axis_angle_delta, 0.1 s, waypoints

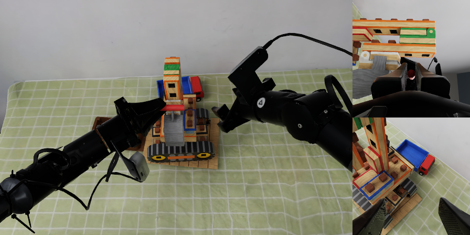R 356 -89 238, 60 41 -69, 67 -73 15, 62. L 313 58 282, 60 -80 -2, 2 -1 100, 12. Camera 13 -3 711, 54 5 -84, 1 -100 -5

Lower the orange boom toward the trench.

right position: 1.1 2.6 -0.9; rotation: -0.12 0.48 0.87 18.2; gripper: 6.2
left position: 1.5 2.1 -0.1; rotation: 0.53 0.72 -0.45 3.4; gripper: 1.0
